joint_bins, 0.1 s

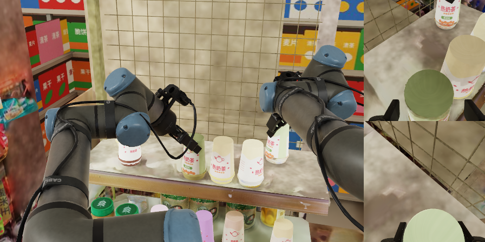R joints -72 -88 -95 -61 103 -25, 575 -130 376, 35 36 -87, 72 -69 1, 61. L joints -65 -54 -121 -75 52 63, 406 109 383, 51 -47 -72, -70 -72 -2, 79. Camera -537 -115 883, 88 23 -40, 26 -97 0

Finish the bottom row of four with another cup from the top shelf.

129 135 125 125 127 129 62 122 136 123 133 142 138 229
